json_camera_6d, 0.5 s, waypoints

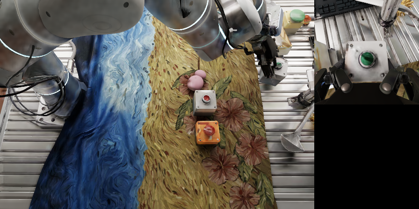R 443 -135 861, 61 46 65, -31 89 -35, 77. Camera 842, -2 -37 -93
{"arm": {"position": [0.443, -0.135, 0.861], "rotation": [0.732, -0.011, -0.681, -0.308, 0.886, -0.345], "gripper": 0.077}}

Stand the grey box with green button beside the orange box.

{"arm": {"position": [0.386, 0.016, 0.766], "rotation": [0.491, 0.315, -0.812, -0.759, 0.613, -0.221], "gripper": 0.036}}
